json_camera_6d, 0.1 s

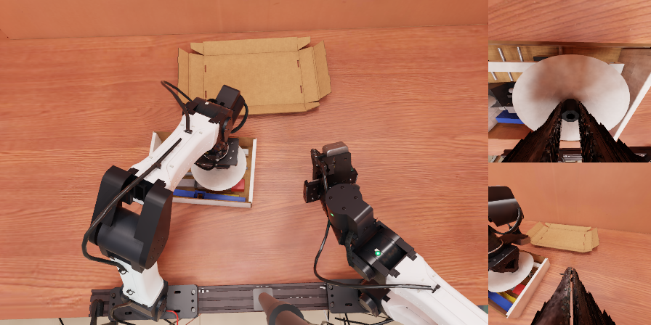R 150 -14 727, -22 -76 61, 97 -23 6, 0. L -64 1 862, 0 34 94, 100 6 -2, 21. Camera 885, -1 -33 -95
{"right": {"position": [0.150, -0.014, 0.727], "rotation": [-0.100, -0.605, -0.790, 0.970, -0.235, 0.057], "gripper": 0.000}, "left": {"position": [-0.064, 0.001, 0.862], "rotation": [0.060, -0.939, 0.339, 0.998, 0.055, -0.024], "gripper": 0.021}}

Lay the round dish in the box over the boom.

{"right": {"position": [0.151, -0.013, 0.727], "rotation": [-0.100, -0.606, -0.789, 0.970, -0.235, 0.057], "gripper": 0.000}, "left": {"position": [-0.064, 0.005, 0.869], "rotation": [0.077, -0.937, 0.341, 0.997, 0.071, -0.032], "gripper": 0.000}}
